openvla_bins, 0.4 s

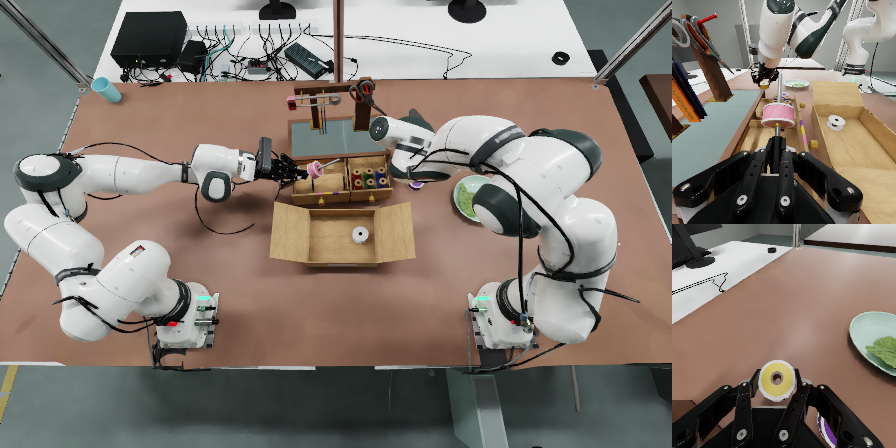R 319 -295 1128, 57 -6 82, 52 80 -30, 57. L -115 -175 1036, 91 9 41, 7 93 -36, 17. Camera 1027, -1 -37 -93

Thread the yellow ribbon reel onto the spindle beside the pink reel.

92 153 77 106 96 169 50 128 128 128 128 128 128 1
